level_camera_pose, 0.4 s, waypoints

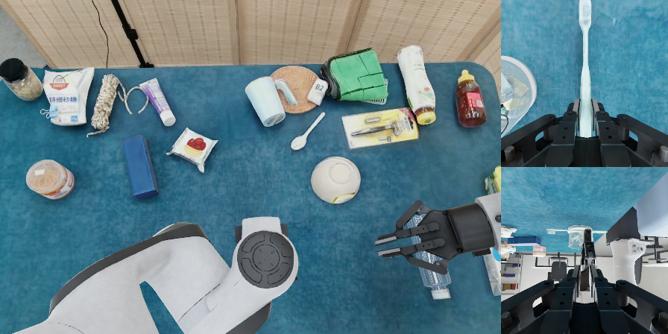R 234 641 101, -90 41 -16, 18 0 -98, 12. L 13 760 54, 0 100 0, 100 0 5, 12. Camera 828, -1 93 37, 100 2 0
R559660275410541484518500402012 L503690264500600500600500505012

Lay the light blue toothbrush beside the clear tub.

L504696261500600501600500506000
